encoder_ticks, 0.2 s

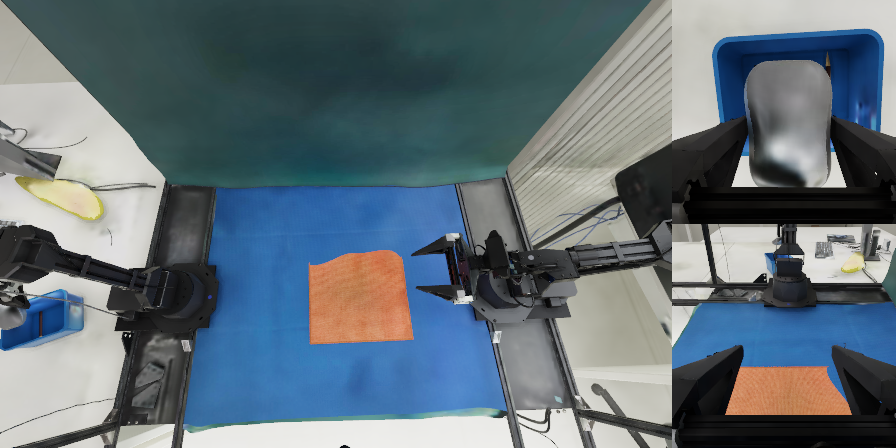R joints 1 -54 70 1 -13 -3, -5 -180 271, -2 100 -7, 100 2 0, 69. L joints 176 12 5 18 81 -113, -40 853 139, -33 -10 -94, -27 96 -1, 59. Camera -176 3 944, 40 0 -92, -3 -100 -2
2063,1437,2847,2064,1902,2017,69,4048,2186,2110,2252,2968,759,59

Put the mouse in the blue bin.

2063,1437,2847,2064,1902,2017,69,4065,2206,2080,2250,2978,756,18
